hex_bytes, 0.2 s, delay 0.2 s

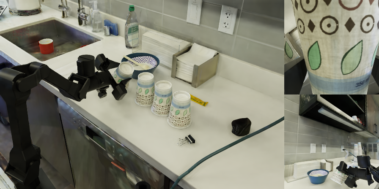R -70 552 949, 73 12 68, -53 -53 66, 68. Camera 659, 0 57 82, 100 0 0

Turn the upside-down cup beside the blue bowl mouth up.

7DE8157AD7CB86ED0935A
